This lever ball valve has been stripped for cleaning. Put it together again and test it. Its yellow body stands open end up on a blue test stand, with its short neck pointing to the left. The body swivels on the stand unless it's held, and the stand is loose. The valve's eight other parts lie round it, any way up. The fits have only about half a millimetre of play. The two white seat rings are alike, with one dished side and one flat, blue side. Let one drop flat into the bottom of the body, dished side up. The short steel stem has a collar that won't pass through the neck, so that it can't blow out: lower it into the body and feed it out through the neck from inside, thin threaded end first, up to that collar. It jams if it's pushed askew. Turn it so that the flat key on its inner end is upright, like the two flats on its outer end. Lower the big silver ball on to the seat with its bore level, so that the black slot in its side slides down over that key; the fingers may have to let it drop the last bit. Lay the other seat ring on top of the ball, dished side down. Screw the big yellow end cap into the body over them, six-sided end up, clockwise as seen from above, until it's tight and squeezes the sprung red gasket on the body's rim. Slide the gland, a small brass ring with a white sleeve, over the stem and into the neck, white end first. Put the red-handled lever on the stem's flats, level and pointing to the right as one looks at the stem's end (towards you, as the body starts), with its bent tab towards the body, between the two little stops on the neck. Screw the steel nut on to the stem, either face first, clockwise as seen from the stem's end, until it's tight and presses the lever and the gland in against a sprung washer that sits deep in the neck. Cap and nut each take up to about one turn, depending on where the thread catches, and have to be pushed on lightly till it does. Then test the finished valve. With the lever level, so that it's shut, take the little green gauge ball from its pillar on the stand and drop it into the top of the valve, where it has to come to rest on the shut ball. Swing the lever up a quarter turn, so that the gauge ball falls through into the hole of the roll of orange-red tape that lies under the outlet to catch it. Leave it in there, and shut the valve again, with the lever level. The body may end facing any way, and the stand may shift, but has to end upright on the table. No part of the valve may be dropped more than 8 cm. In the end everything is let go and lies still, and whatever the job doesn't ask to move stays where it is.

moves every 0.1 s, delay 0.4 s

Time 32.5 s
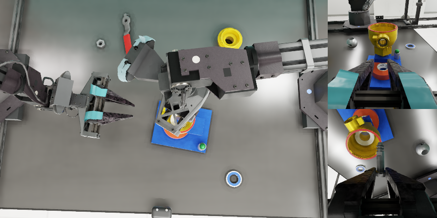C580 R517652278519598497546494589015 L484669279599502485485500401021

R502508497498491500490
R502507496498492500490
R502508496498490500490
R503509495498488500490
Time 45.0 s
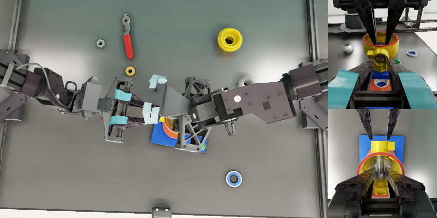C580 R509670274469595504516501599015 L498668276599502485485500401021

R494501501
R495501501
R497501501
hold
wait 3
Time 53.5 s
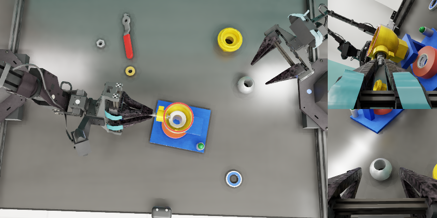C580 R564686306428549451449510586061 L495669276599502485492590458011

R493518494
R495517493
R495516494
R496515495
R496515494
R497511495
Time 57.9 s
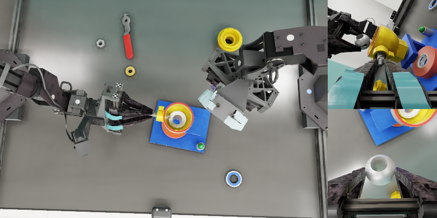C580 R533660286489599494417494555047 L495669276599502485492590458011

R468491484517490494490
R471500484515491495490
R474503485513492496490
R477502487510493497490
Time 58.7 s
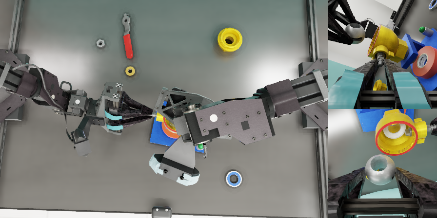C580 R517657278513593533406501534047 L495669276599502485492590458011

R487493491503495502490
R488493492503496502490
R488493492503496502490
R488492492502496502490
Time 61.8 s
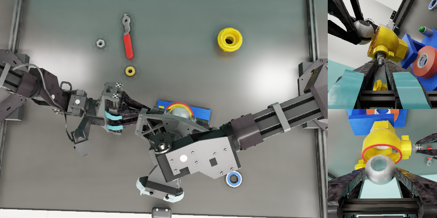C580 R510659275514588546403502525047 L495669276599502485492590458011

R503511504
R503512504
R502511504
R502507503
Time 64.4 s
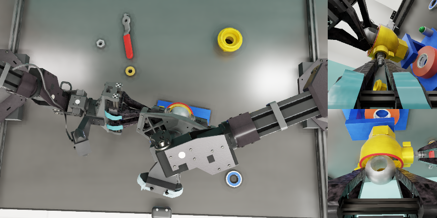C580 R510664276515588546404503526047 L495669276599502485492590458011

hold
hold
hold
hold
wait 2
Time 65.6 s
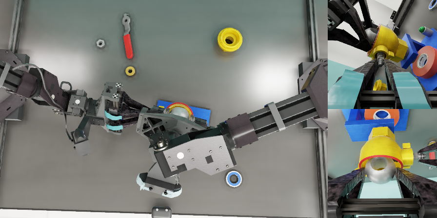C580 R510665276515587546404502527057 L495669276599502485492590458011

hold
hold
hold
R500492499
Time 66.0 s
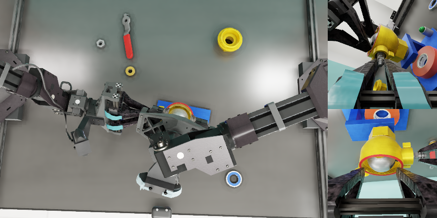C580 R510665276515587546404503527051 L495669276599502485492590458011

R499485497
R499481496
R500479496
R512488488495497500500
R523497479491494501500
R532499471487492502500
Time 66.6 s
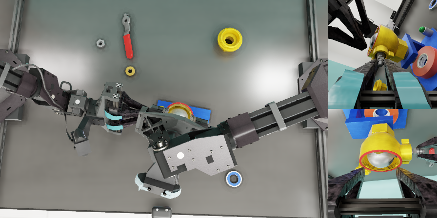C580 R510660276515588546404502528051 L495669276599502485492590458011

R525496478491494502500
R526500479491495502500
R529504478490495502500
R533505474488494503500
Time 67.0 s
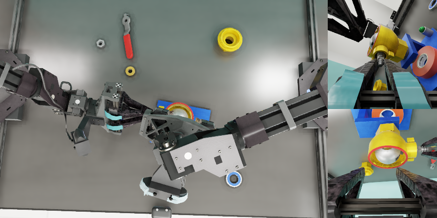C580 R515659271513591539403504524051 L495669276599502485492590458011

R532513472489494503500
R530520474490495502500
R527525476491496501500
R526527477492496501500
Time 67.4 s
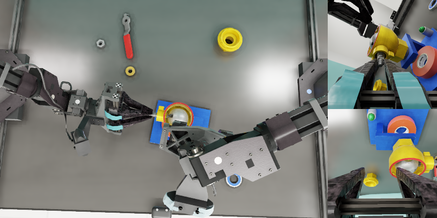C580 R523661263509595529402504518051 L495669276599502485492590458011

R525529478492496501500
R525531478493496501500
R518520484495497501500
R518521484495498501511
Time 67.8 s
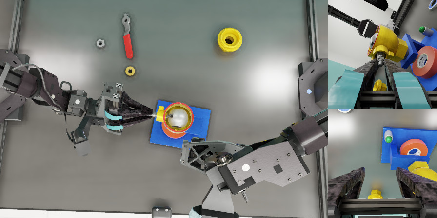C580 R531669255506598519401503513051 L495669276599502485492590458011

R520524483494498501511
R523528481494497500507
R519521485495497500500
R517518488496498500500
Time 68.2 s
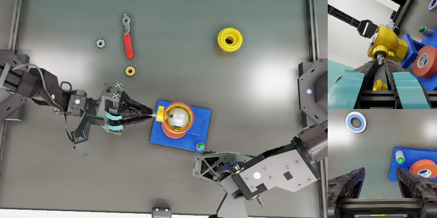C580 R537677249504599513401502510054 L495669276599502485492590458011

R515517489496498500500
R515516489497498500500
R514515491497498500500
R513514493
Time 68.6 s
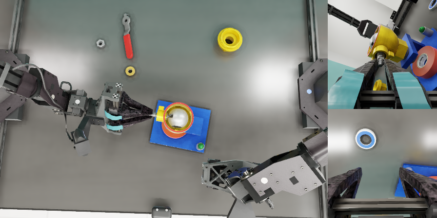C580 R542685243502600507400502507061 L495669276599502485492590458011

R511512495
R511512495499499499500
R510512496
R510512497
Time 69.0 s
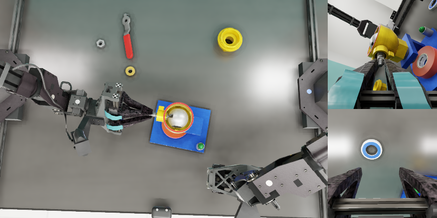C580 R545689240500600503400500506061 L495669276599502485492590458011

R511513497500499498500
R510512498
R509510499
R508508501
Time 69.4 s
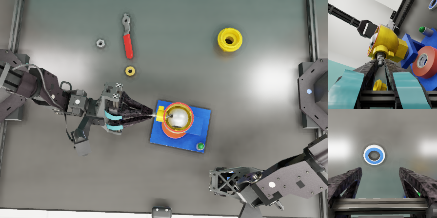C580 R546691238499600501400499505061 L495669276599502485492590458011

R507508501
R505506501
R503503501
R502501501
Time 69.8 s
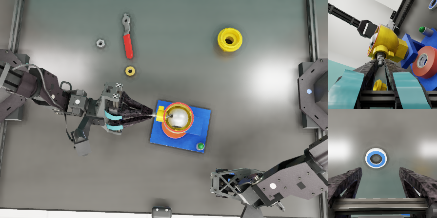C580 R547692237500600501400500505061 L495669276599502485492590458011

hold
hold
hold
hold
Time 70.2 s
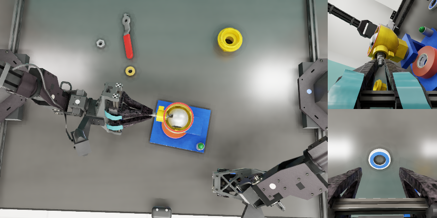C580 R548693238501600502400501505061 L495669276599502485492590458011

R500508501
R500514501
R500513501
R500511501
R499510501
R499510501
R499507501
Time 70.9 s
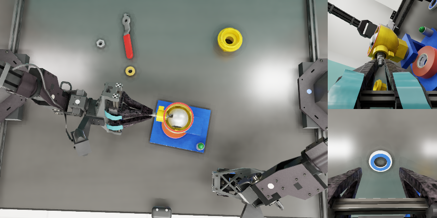C580 R549697238501600502400501505061 L495669276599502485492590458011

R499507501
R499508501
R499508501
R499508501
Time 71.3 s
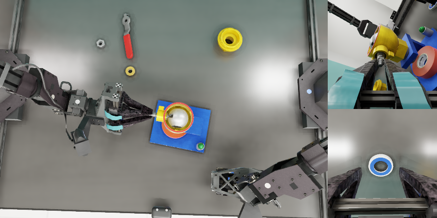C580 R549700238501600502400501505061 L495669276599502485492590458011

R499505501
R499502501
hold
hold
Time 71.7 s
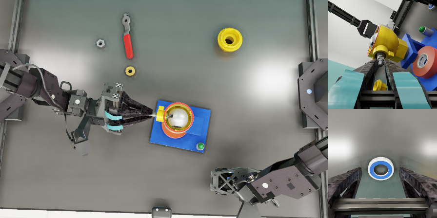C580 R549703238501600502400501505061 L495669276599502485492590458011

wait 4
R499500500499500500470
R499500500499500500470
R499500500500500500481
R499500501500500500490
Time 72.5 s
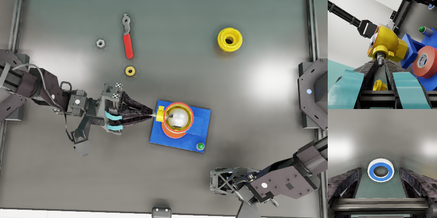C580 R549703238501600502400501505061 L495669276599502485492590458011

R499500501500500500490
R499500501500500500490
R499488501
R499476500
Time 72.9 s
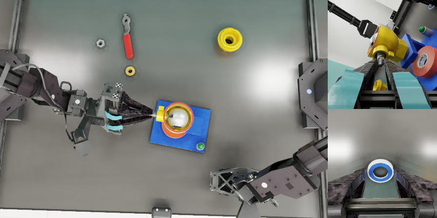C580 R549703238501600501400501504041 L495669276599502485492590458011

R490459510500501501490
R478447517498502503490
R470442525498503503490
R469441527498503503490
R470440526498503503490
R471440526498503503490
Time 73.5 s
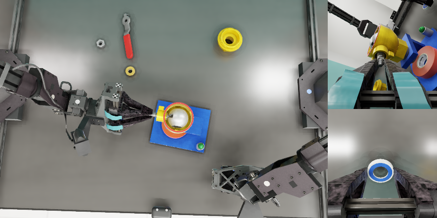C580 R548695242504600503400504505041 L495669276599502485492590458011

R471441527498504503490
R471441527498504503490
R471443527499503503490
R470445527499503504490
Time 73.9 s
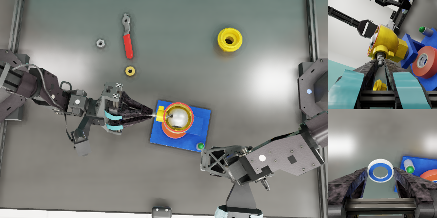C580 R538677252504600502400504508041 L495669276599502485492590458011

R467461525499503503490
R465476523499503503490
R468490519
R472497514
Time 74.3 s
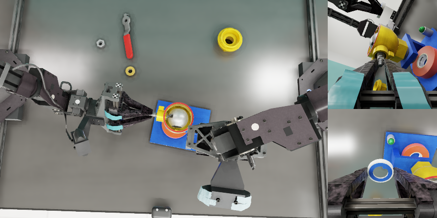C580 R529661262503600502401503512041 L495669276599502485492590458011

R476499509
R480500507499501502490
R483499506
R485498505
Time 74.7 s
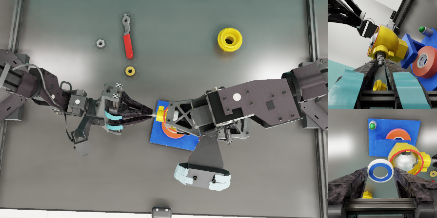C580 R519656270502600501401502515041 L495669276599502485492590458011

R487497503
R488497502
R489497501
R488497502
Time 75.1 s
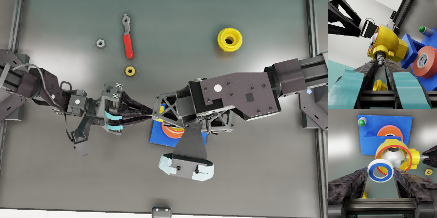C580 R514658273502600501401502516041 L495669276599502485492590458011

R489497502499501502490
R492495501
R495495499
R496494497
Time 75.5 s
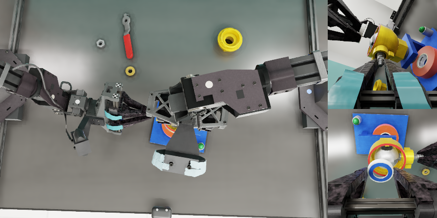C580 R511659274502600501401502516041 L495669276599502485492590458011

R496494497
R497495498
R497494498
R498495498
